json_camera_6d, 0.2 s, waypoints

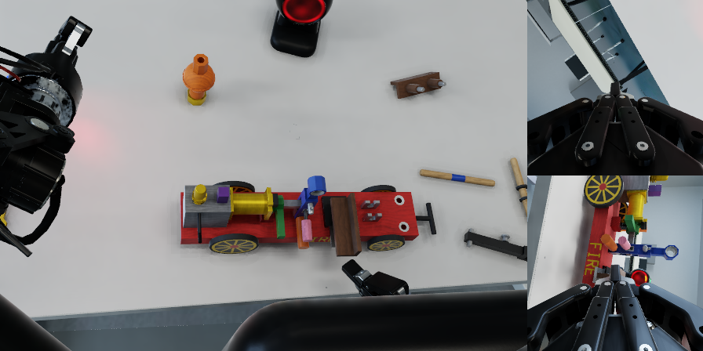R 123 130 844, -61 -63 47, 0 -60 -80, 0. L -241 -170 751, -6 -61 79, -62 64 45, 0. Camera 883, 16 -42 -89
{"right": {"position": [0.123, 0.130, 0.844], "rotation": [-0.789, 0.489, -0.372, 0.005, -0.601, -0.799], "gripper": 0.000}, "left": {"position": [-0.241, -0.170, 0.751], "rotation": [0.782, 0.461, 0.418, -0.619, 0.645, 0.448], "gripper": 0.000}}

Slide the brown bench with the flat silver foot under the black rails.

{"right": {"position": [0.126, 0.126, 0.850], "rotation": [-0.811, 0.460, -0.361, 0.011, -0.605, -0.796], "gripper": 0.000}, "left": {"position": [-0.241, -0.170, 0.751], "rotation": [0.782, 0.463, 0.418, -0.620, 0.645, 0.446], "gripper": 0.000}}
